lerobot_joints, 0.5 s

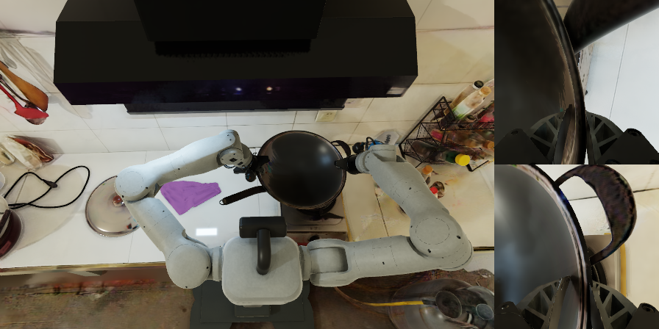R joints -89 45 73 -111 139 40 4, 407 -348 292, 41 21 -89, 1 -97 -22, 21. L joints -17 -48 7 -110 -14 -14 -61, 371 -26 290, 6 -47 -88, -14 87 -47, 14. Camera -131 46 1276, 48 -1 -87, -1 -100 1
{"right_j1.pos": -88.6, "right_j2.pos": 45.0, "right_j3.pos": 72.6, "right_j4.pos": -111.1, "right_j5.pos": 139.5, "right_j6.pos": 39.8, "right_j7.pos": 4.5, "right_grip.pos": 25, "left_j1.pos": -17.1, "left_j2.pos": -48.5, "left_j3.pos": 7.4, "left_j4.pos": -109.5, "left_j5.pos": -13.9, "left_j6.pos": -14.3, "left_j7.pos": -61.4, "left_grip.pos": 18}

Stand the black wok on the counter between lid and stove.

{"right_j1.pos": -88.5, "right_j2.pos": 45.7, "right_j3.pos": 73.6, "right_j4.pos": -111.2, "right_j5.pos": 140.1, "right_j6.pos": 39.7, "right_j7.pos": 4.1, "right_grip.pos": 0, "left_j1.pos": -17.9, "left_j2.pos": -47.6, "left_j3.pos": 7.0, "left_j4.pos": -109.6, "left_j5.pos": -14.3, "left_j6.pos": -14.5, "left_j7.pos": -61.9, "left_grip.pos": 0}
